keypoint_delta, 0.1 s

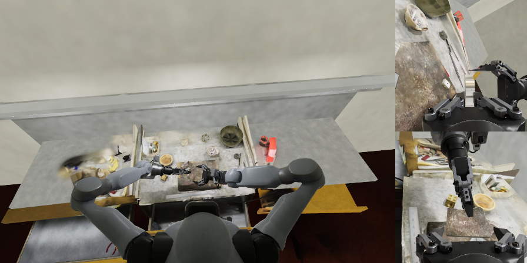R -46 1100 541, -74 55 38, 23 -32 92, 88. L -68 1095 549, 94 33 7, 33 -86 -38, 14. Camera 1258, -2 78 63, 100 2 0

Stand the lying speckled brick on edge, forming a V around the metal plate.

R523486491503505494503504503 L500499505495517499504492489
